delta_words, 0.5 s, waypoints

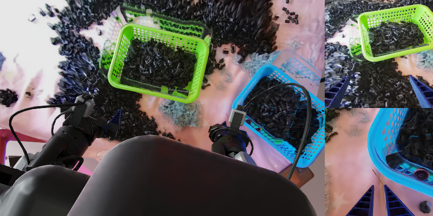R 220 1016 109, 16 79 59, 97 0 -26, 19. L -172 878 154, 35 60 72, 90 0 -44, 103. Camera 1035, 0 99 16, 100 0 0

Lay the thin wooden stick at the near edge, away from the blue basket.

R right 4 down 9 away 10 tipaway 0 close 4
